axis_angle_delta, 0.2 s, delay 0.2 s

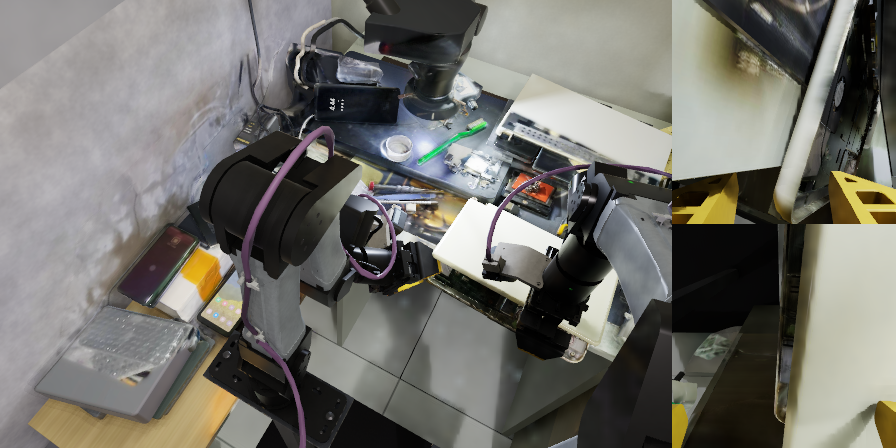R 251 -120 245, -4 -1 -100, 100 0 -4, 93. L 273 51 174, 56 -69 -46, 16 -46 88, 43. Camera -118 2 868, 48 27 -83, 49 -87 0

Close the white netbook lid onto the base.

right position: 0.4 0.4 -0.2; rotation: 0.13 -0.98 -0.15 3.3
left position: -3.7 2.6 2.6; rotation: -0.03 0.06 -1.00 4.8; gripper: 4.4
